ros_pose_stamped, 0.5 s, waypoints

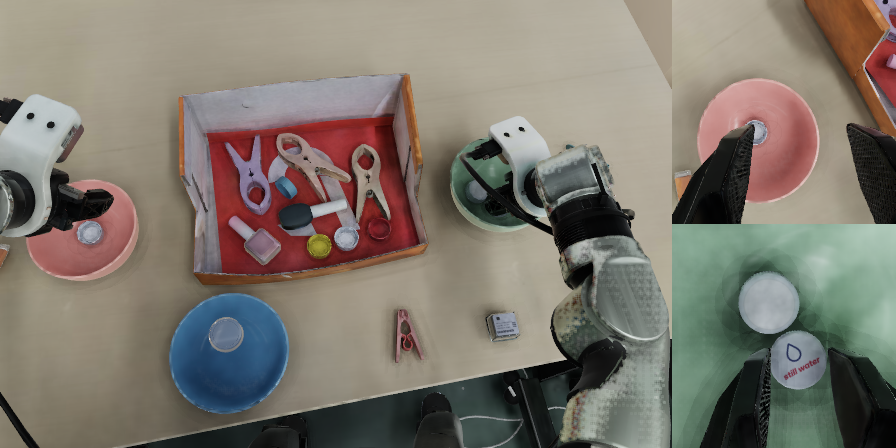R 381 -248 23, 31 13 -94, 30 -95 -3, 30. L 378 232 168, 51 -19 -84, -47 -88 -9, 50. Camera 90 3 665, 41 -4 -91, -11 -99 0
right_pose: {position: {x: 0.3812, y: -0.2479, z: 0.0234}, orientation: {x: -0.974, y: -0.150, z: -0.167, w: 0.040}}
right_gripper: {position: 0.0299}
left_pose: {position: {x: 0.3780, y: 0.2317, z: 0.1683}, orientation: {x: 0.926, y: -0.248, z: 0.285, w: 0.029}}
left_gripper: {position: 0.0495}

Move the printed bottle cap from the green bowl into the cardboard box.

right_pose: {position: {x: 0.3810, y: -0.2493, z: 0.0231}, orientation: {x: -0.974, y: -0.151, z: -0.166, w: 0.035}}
right_gripper: {position: 0.0000}
left_pose: {position: {x: 0.3683, y: 0.2947, z: 0.0917}, orientation: {x: 0.940, y: -0.214, z: 0.267, w: -0.005}}
left_gripper: {position: 0.0500}
